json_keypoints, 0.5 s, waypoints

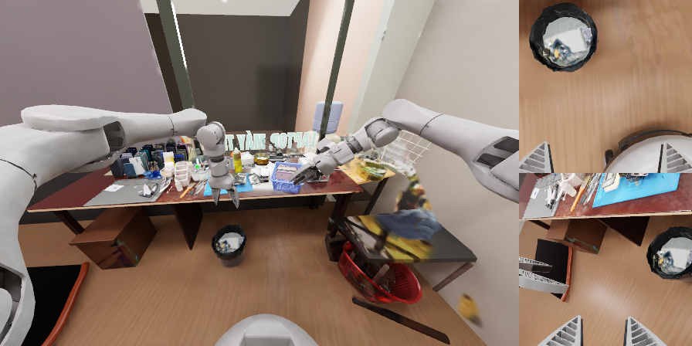R 575 -115 314, 11 74 -66, 36 -65 -66, 36. L 560 191 195, 6 -2 -100, -19 -98 0, 93. Base. Camera 45 25 667, 86 2 -51, 2 -100 -1
{"right": {"points": [561.6, -203.4, 393.5, 565.0, -96.6, 332.2, 585.2, -132.9, 295.3]}, "left": {"points": [552.3, 192.6, 314.6, 549.0, 135.3, 195.1, 570.9, 246.1, 194.7]}, "base": [0.0, 0.0, 0.000]}

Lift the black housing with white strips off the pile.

{"right": {"points": [561.8, -203.3, 393.7, 565.2, -96.5, 332.4, 585.4, -132.8, 295.5]}, "left": {"points": [552.3, 192.6, 314.7, 549.1, 135.5, 195.1, 570.8, 246.0, 194.7]}, "base": [24.4, -3.9, 0.005]}
